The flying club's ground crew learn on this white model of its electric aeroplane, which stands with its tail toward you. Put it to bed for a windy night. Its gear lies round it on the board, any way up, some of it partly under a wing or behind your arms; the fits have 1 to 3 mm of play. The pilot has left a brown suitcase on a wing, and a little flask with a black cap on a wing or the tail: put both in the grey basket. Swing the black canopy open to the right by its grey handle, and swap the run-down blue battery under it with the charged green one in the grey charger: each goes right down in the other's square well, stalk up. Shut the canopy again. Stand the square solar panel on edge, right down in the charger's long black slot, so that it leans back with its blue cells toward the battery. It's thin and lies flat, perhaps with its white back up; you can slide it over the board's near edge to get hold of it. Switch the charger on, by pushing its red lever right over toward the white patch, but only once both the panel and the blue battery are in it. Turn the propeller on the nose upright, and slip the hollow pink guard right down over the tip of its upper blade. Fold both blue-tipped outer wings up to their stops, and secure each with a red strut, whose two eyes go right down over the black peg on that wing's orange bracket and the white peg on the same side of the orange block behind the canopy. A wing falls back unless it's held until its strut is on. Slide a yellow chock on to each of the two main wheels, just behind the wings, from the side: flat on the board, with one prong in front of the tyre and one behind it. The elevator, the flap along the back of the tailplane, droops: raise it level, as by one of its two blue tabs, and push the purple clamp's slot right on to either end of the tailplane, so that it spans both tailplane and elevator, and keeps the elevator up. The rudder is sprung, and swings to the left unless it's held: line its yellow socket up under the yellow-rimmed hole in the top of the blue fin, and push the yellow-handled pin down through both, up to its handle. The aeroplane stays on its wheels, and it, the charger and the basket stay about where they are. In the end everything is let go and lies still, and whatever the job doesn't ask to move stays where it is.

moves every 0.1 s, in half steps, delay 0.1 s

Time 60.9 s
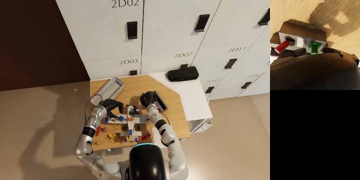C562 R521762371532587537426499568034e540722302 L473741339542586472556499583024e437711285

R500500500500498500464
R500500500500498500476
R500500500500500500491
R500500500500500500491
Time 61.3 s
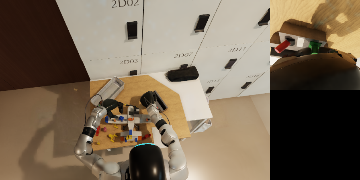C562 R521762371532587537426499567013e541722303 L473741339542586472556499583024e437711285

R500500500500500500491
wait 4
R500482500
R500464500
R498448496
R498448492
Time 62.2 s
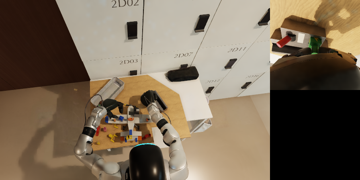C562 R521758371532587537426499567013e544722303 L473741339542586472556499583024e437711285

R497442479500494500491
R497440467499488502491
R499434440499480502491
R496430419499472504491
